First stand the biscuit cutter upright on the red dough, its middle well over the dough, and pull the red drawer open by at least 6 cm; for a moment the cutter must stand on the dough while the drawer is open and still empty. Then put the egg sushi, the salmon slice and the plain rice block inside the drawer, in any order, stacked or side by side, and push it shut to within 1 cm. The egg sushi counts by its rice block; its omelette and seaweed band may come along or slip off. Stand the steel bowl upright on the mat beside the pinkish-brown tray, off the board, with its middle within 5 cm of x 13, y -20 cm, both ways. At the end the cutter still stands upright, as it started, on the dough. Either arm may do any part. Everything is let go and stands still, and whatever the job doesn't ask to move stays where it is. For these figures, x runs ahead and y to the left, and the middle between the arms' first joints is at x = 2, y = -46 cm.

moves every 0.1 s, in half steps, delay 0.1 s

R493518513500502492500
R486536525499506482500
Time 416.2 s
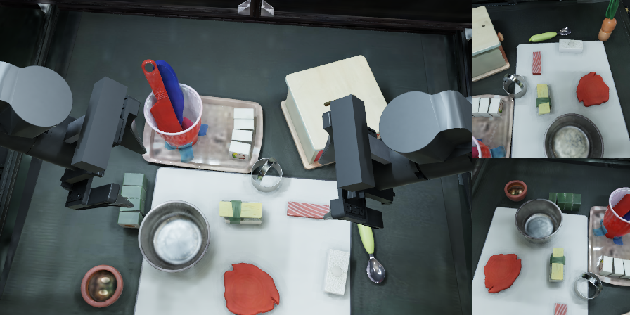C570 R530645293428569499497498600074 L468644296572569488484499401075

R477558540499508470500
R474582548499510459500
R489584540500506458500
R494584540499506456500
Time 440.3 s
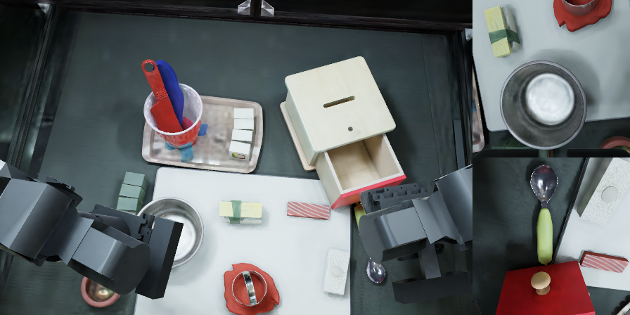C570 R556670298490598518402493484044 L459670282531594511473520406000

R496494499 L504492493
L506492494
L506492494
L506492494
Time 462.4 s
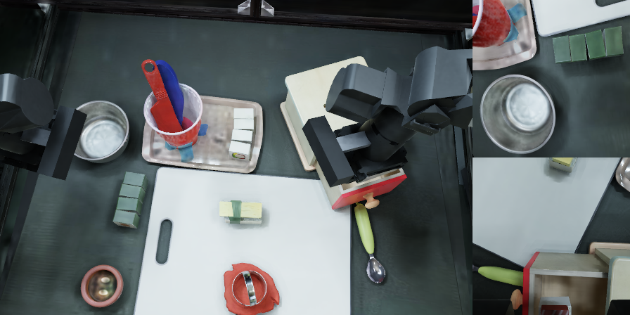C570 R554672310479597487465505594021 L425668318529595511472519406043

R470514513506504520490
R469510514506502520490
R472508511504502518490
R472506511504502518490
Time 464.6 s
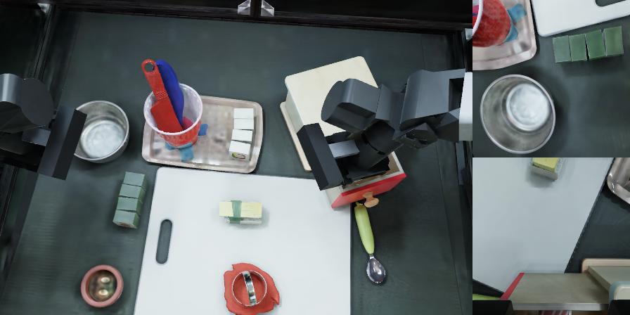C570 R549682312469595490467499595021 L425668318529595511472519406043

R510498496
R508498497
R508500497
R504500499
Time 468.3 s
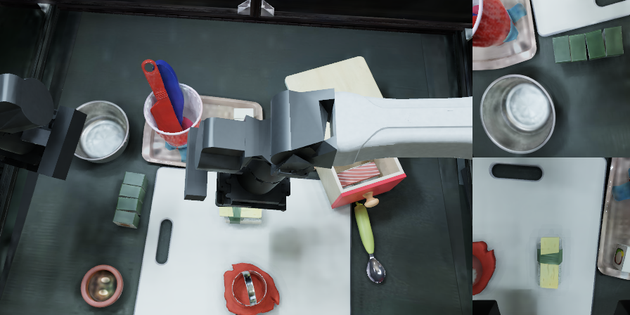C570 R512669298476597499501501600030 L425668318529595511472519406043

R500518494500502492500
R500518494500502494500
R499520496500502494500
R500518497
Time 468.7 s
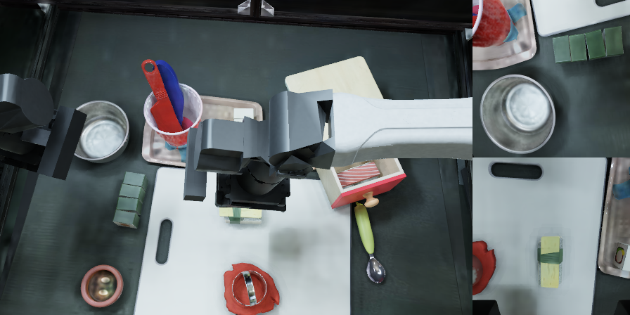C570 R512670297477597500502501600030 L425668318529595511472519406043

R500516497
R501508499
hold
hold
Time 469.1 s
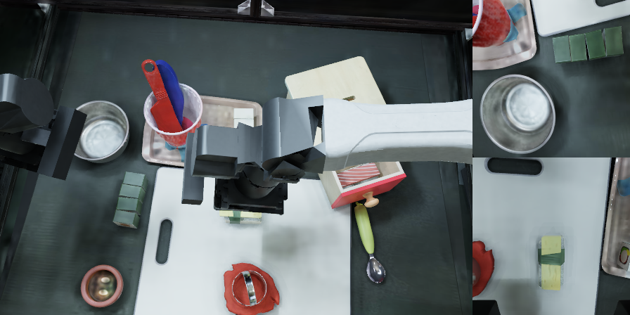C570 R512672297479598500502501600030 L425668318529595511472519406043

hold
R497518500500498500524
R493538499500498500524
R486562497500498500513
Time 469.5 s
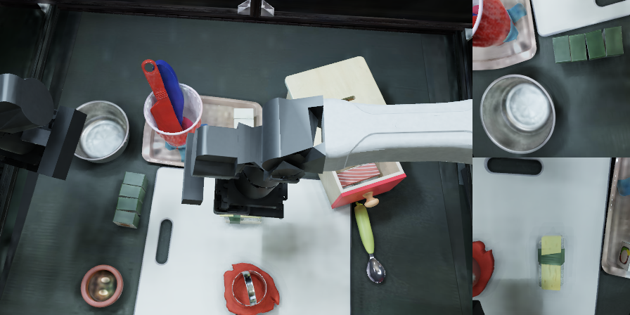C570 R512673297479598500502501600049 L425668318529595511472519406043

R480574497
R476562499
R475556500
R475546500500498506500
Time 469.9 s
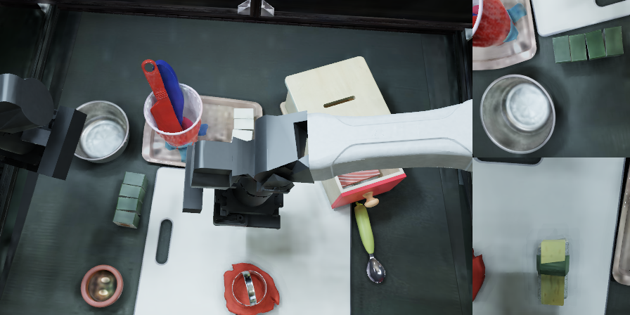C570 R512682296482598500502501600055 L425668318529595511472519406043

R477540500500498506500
R480540500
R486538500
R487534501
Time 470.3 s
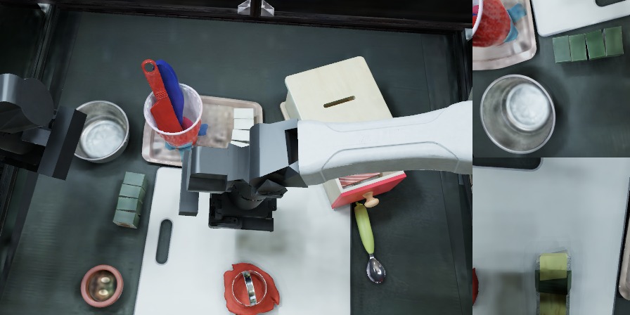C570 R510687296480598500502501600055 L425668318529595511472519406043

R489530500
R490528501
R492528500
R493530501
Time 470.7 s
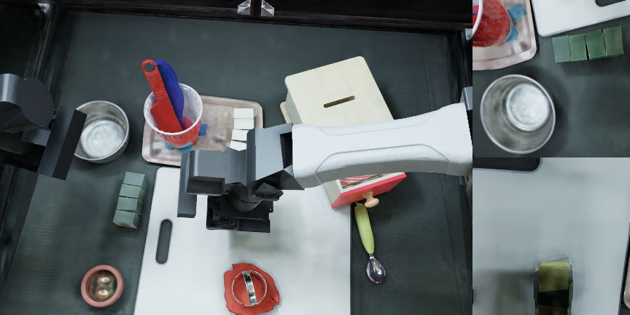C570 R509690296479598500502501600055 L425668318529595511472519406043

R494526500
R494520500
R497514500
R497512500
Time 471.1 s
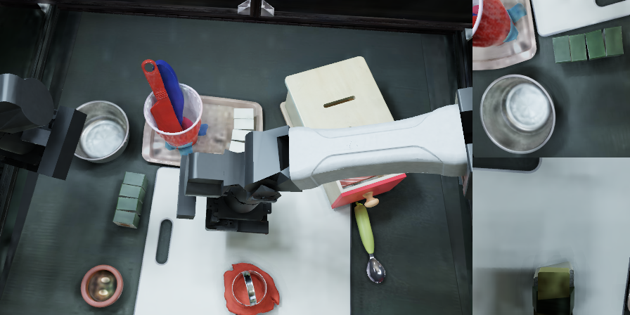C570 R508692296479598500502501600055 L425668318529595511472519406043

R497512500
R497512500
R500512500
R500508500
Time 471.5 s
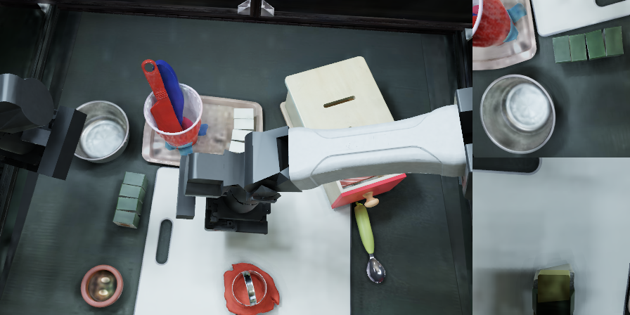C570 R508693296479598500502501600055 L425668318529595511472519406043

R501504499
hold
hold
hold
R500498500500500500460
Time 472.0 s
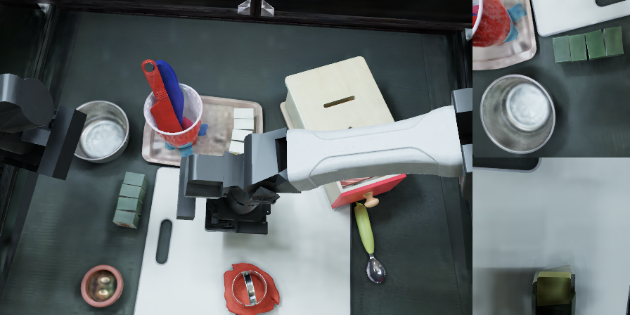C570 R508694296479598500502501600055 L425668318529595511472519406043

R500498500500500500460
R500498500500500500460
R500498500500500500469
R500498500500500500469
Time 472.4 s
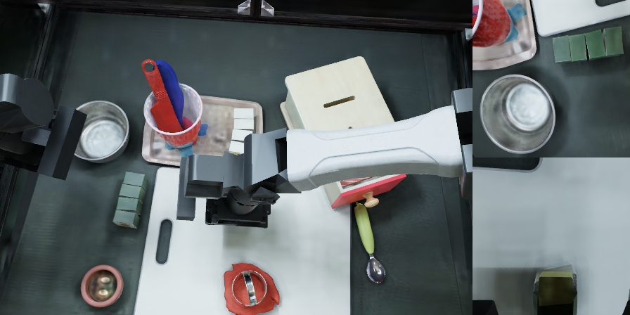C570 R508694296479598500502501600032 L425668318529595511472519406043

R500498500500500500469
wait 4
R506470503
R510440504500498500490
R535404513500494500490
R554372520501490504490
R588362531500484506490
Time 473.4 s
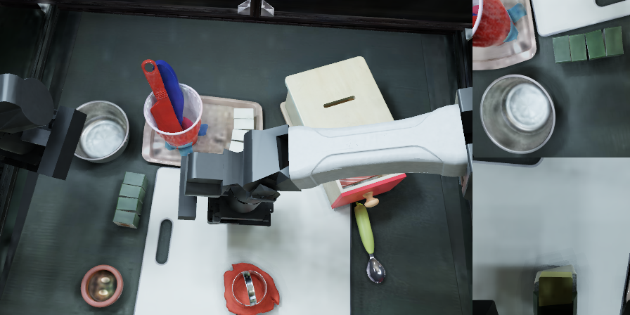C570 R510689297482598500499500600032 L425668318529595511472519406043

R610364543499480507490
R617400544500480503490
R612436538500480497490
R600460530499478496490
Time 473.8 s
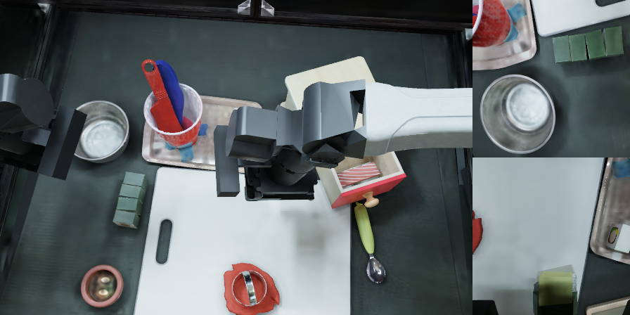C570 R524670303477597499492499600032 L425668318529595511472519406043

R575476519497482497490
R574472520497482500490
R576468523499482504490
R588466526499482504490
